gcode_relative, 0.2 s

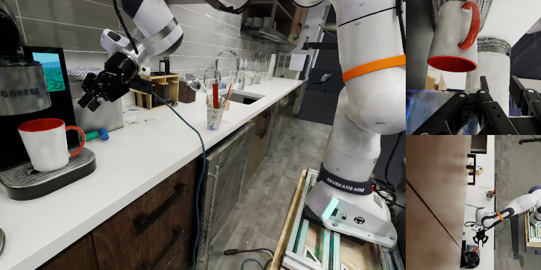R 594 375 400, -7 79 -61, -99 -14 -7, 32. Camera 91 629 554, 47 -78 -40, -83 -55 9

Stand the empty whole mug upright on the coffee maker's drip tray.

G91 G1 X0.4 Y-0.6 Z-0.2 A0.0 B0.0 C0.0 S31.8
